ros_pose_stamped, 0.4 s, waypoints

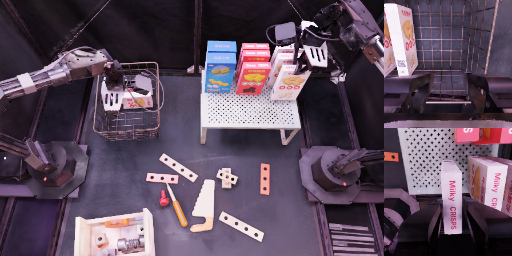R 226 -289 310, -1 16 -99, 100 1 -1, 20. L 170 253 169, -1 1 -100, -100 -10 1, 38. Camera -293 8 957, 44 0 -90, 2 -100 1
right_pose: {position: {x: 0.2263, y: -0.2888, z: 0.3102}, orientation: {x: -0.701, y: -0.708, z: -0.054, w: 0.063}}
right_gripper: {position: 0.0197}
left_pose: {position: {x: 0.1698, y: 0.2533, z: 0.1690}, orientation: {x: -0.740, y: 0.672, z: 0.009, w: 0.002}}
left_gripper: {position: 0.0383}

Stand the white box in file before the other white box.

right_pose: {position: {x: 0.2378, y: -0.2902, z: 0.3100}, orientation: {x: -0.701, y: -0.708, z: -0.063, w: 0.060}}
right_gripper: {position: 0.0000}
left_pose: {position: {x: 0.1697, y: 0.2532, z: 0.1691}, orientation: {x: -0.739, y: 0.673, z: 0.009, w: 0.002}}
left_gripper: {position: 0.0395}
